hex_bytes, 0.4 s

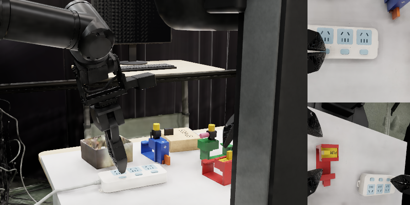R 202 319 910, -55 77 -33, -53 -1 85, 60. L -77 349 855, 22 97 9, 39 0 -92, 0. Camera 400, 0 21 98, 100 0 0

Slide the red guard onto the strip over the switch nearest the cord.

8008008008008008005918048027E5800800800912
